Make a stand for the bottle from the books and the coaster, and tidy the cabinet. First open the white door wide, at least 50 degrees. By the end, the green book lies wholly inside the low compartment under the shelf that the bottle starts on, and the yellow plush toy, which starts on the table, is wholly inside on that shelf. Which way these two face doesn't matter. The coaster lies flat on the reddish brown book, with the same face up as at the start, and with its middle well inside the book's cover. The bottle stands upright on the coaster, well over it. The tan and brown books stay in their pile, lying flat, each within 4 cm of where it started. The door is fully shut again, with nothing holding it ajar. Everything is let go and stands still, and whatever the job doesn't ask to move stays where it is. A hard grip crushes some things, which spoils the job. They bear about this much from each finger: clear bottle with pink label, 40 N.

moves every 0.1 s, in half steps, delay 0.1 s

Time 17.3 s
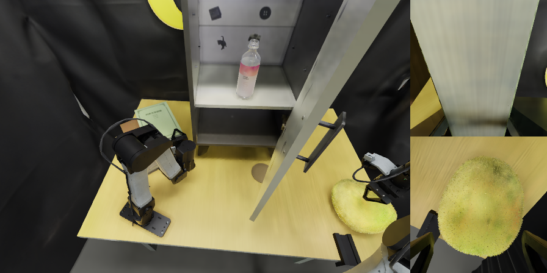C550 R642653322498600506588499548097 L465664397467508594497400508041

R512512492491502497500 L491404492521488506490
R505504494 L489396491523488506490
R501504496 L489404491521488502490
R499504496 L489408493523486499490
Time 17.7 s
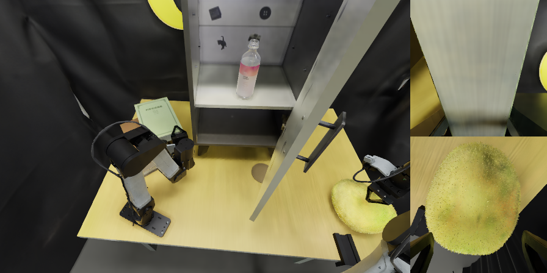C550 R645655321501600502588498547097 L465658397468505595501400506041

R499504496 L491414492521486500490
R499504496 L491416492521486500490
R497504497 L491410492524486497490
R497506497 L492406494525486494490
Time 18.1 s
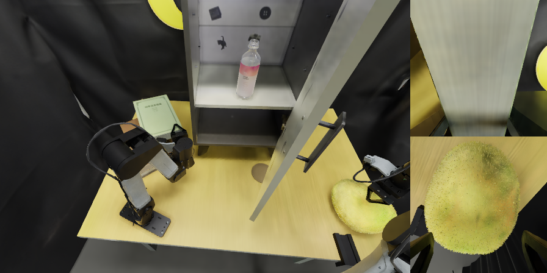C550 R645655321502600502588497547097 L465656397468504595504400505041

R497506497 L492404494525486493490
R498504499 L491400492526488490490
R498504499 L489404493526488490490
L489416493523486493490
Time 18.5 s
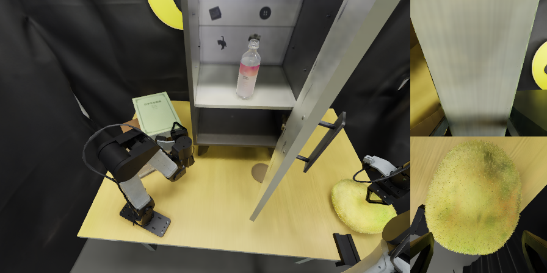C550 R645655321501600501588499547097 L465652397468501595505400503041

L491426492521486494490
L492428494520488492490
L492430494520488492490
L491430492522488491490
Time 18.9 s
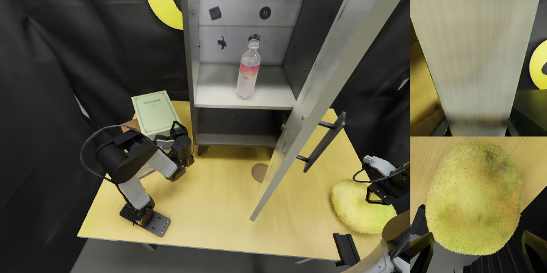C550 R645655321501600501588499547097 L465651397468500595506400502041

L491434492520488492490
L491446490518490490490
L493460492513494494490
L501476496509500495490
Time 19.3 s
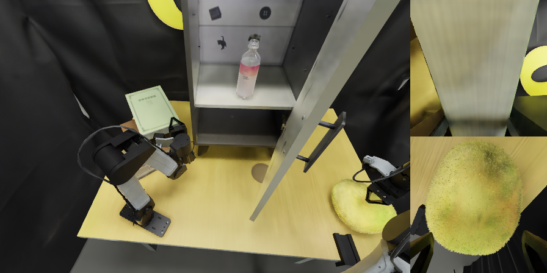C550 R645655321501600501588499547097 L463645397462495592503400497041

L506490498
L509498502
L509502503
L507504504
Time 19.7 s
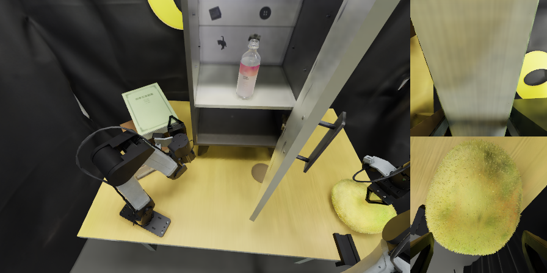C550 R645655321501600501588499547097 L462642396460493591501400493041

L507506504
L507506504
L506506505
L505506503
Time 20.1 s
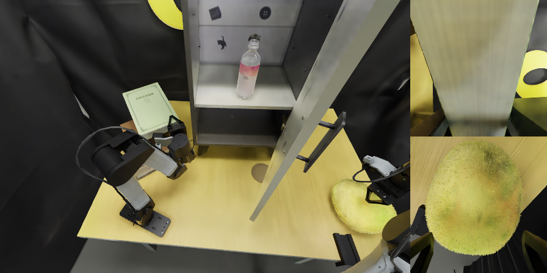C550 R645655321501600501588499547097 L463642396461493592501400493041

L502506501
L501508502
L498508501
L498506501
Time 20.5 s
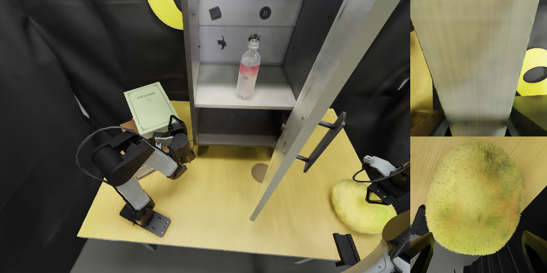C550 R645655321501600501588499547097 L464642396463492592501400492041

L500506500
L500506500
L498504501
hold
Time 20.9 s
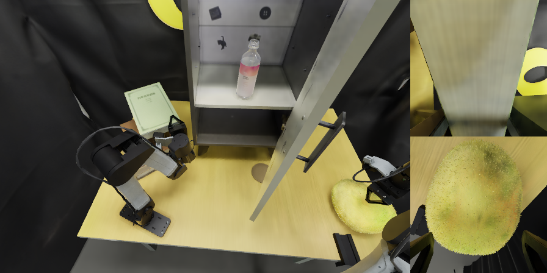C550 R645655321501600501588499547097 L464642397463493592502400493041

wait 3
R503522491 L490488501492504509490
R507544481 L480476504486510515490
R506552477 L468458503481514520490
R510538484507500494500 L461450501479516521490
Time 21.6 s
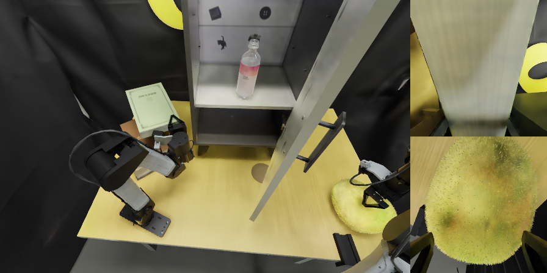C550 R644662318497600497588504546097 L463640397466495594506400497041

R510524493510498491500 L463460496474516525490
R502534487505498494500 L474468495469518528490
R503530489 L478462488467520529490
R503526489 L477452480468520526490
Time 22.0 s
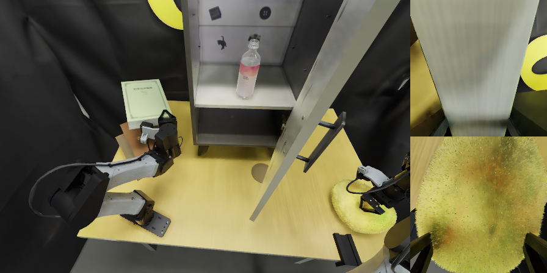C550 R644665317502600502589498546097 L456634396474503597516402508041

R503524489495512504500 L474444468468516526490
R503522489495528506500 L469440459468514524490
R503522489495542506500 L466438450468512524490
R503522489495552506500 L461436441468512524490
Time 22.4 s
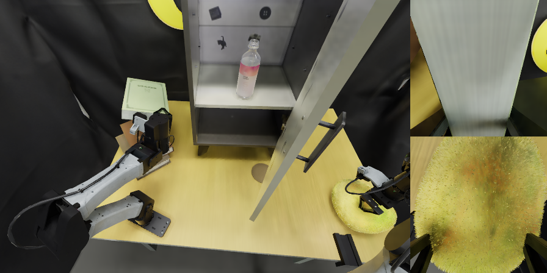C550 R644665317503600503591496542097 L455628392487520597529407523041

R501522489495558506500 L461436432466512525490
R500522487496560507500 L459436427465512523490
R500522485494562508500 L461436418465514521490
R497522484494562508500 L463438411465516521490
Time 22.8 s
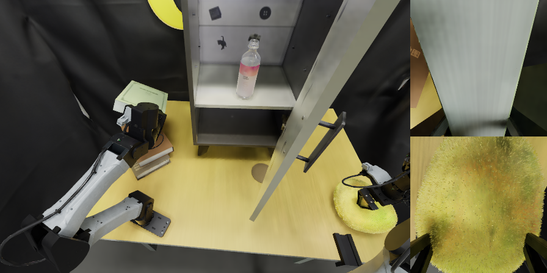C550 R645665318503600504598496519097 L453622382496542591542418539041

R495522485492548509500 L468450434479508515490
R495522483492546509500 L472458433481508514490
R492522481493546511500 L475464432479508513490
R492522481493540511500 L476458440484506511490
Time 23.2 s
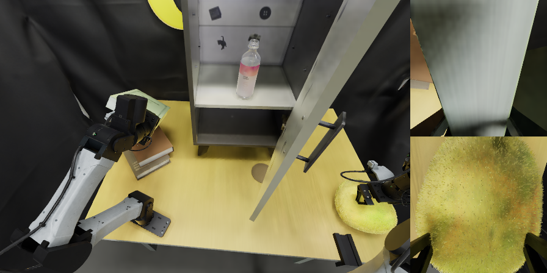C550 R646665318504600505600496496097 L452618369505560580552430549041

R492524481493544511500 L481458437486506508490
R490524480491546511500 L484468432485508507490
R488524481491540511500 L483474444489506505490
R487524479491544513500 L492490444487508504490
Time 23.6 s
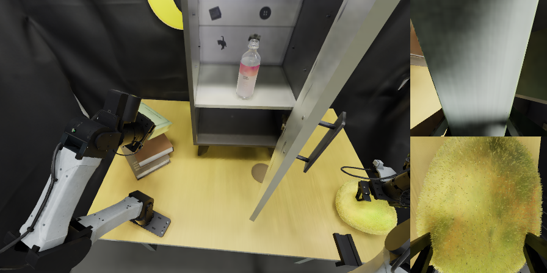C550 R647665318505600505597496478097 L452615357512572569558439554041

R485524479491550513500 L500508444483510505490
R485524479491540513500 L499504463489506505490
R484524480491544513500 L515496466490504495490
R482524480492548515500 L527488471492502486490
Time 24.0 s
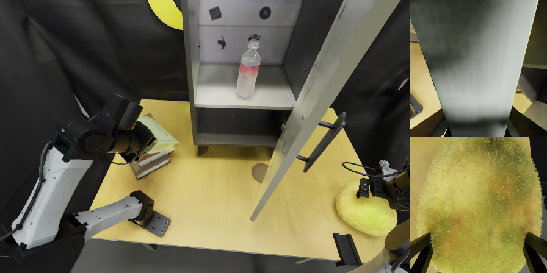C550 R647665318506600505592496460097 L455619346520582554566448554041

R482524480492556515500 L545476468492504473490
R482524480492560515500 L555468469491500463490
R480524481492546515500 L532470488498490471490
R480524483494546516500 L531474486491488471490
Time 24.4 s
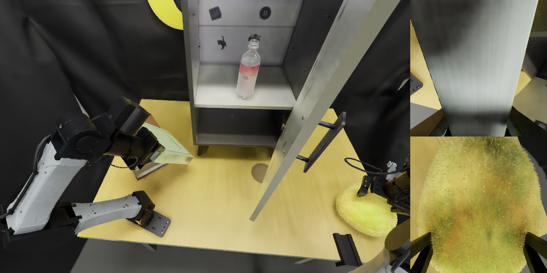C550 R648665318508600504580496440097 L464619337536584540566447553041

R478524484494548516500 L534480481485486471490
R476524484495554518500 L545492468480492468490
R476524484495558518500 L551502455475498466490
R475524487495544518500 L537502478486492473490
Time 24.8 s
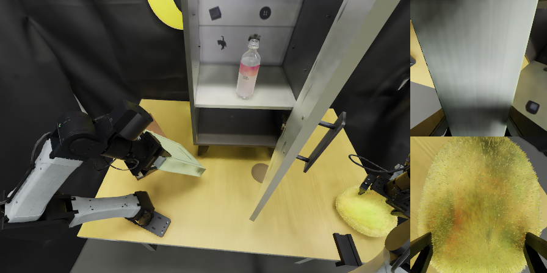C550 R648665317508600503565497424097 L470619329547584527562447558041

R473524487497546518500 L543486491500500471490
R472524490497550518500 L558466497513510467490
R472524490498552520500 L567448501525518465490
R470524490498548520500 L566438505530516466490
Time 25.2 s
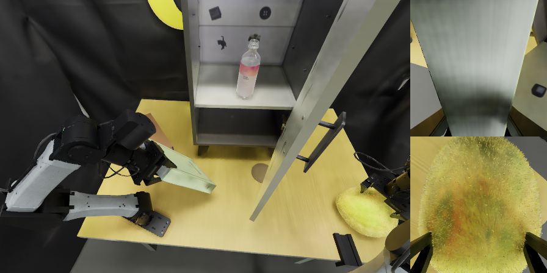C550 R649665316510600502547498412097 L474620321556582513564447556041

R471524492498544520500 L558434518530508468490
R469524493498532520500 L545442530527494473490
R467524495498528520500 L539440534527492473490
R467524495499524519500 L537440533530492474490
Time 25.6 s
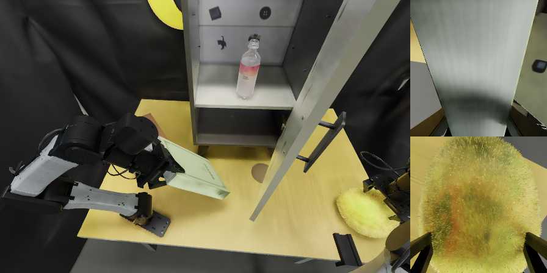C550 R649665315510599501530498405097 L480617317563578508568441543041

R468524497500522521500 L536438531527494473490
R468524497500520521500 L536438531527492471490
R468524499500518521500 L535440533525490472490
R468524499499518519500 L535440533525490474490
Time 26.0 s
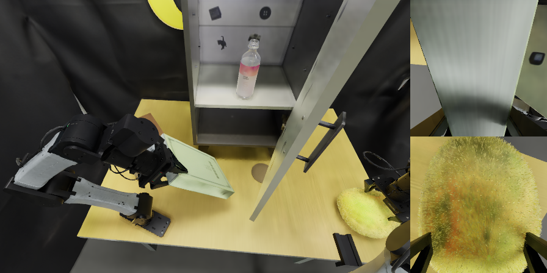C550 R649665315510600501521499402097 L482615316565576508569437536041

R467524502499518519500 L534440531525492472490
R467524502501514518500 L534440531525490472490
R468524503501510518500 L529444535523488472490
R468524503501506518500 L525448536519486473490
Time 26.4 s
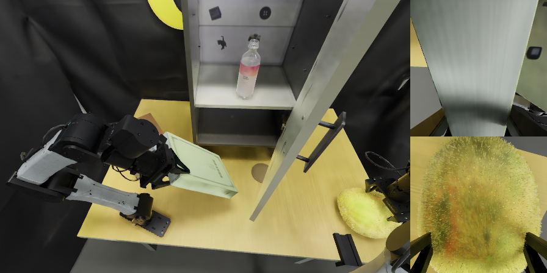C550 R649665314510600500515499401097 L484614315566574508569435531041

R468524503501506518500 L524448539517484474490
R468524503501504518500 L524450539518484476490
R470524503501504518500 L524450537516484476490
R470524503501502518500 L523454535516484476490
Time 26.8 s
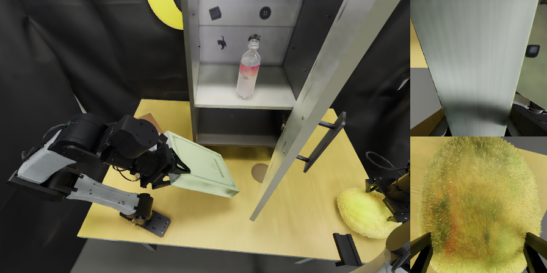C550 R649665314510600500513499401097 L484613316568573509568433529041

R468524505501502518500 L520462532513486481490
R468524505501502518500 L514474525511488486490
R470524505501502518500 L508482519508492491490
R470524505501502518500 L503490511505494494490
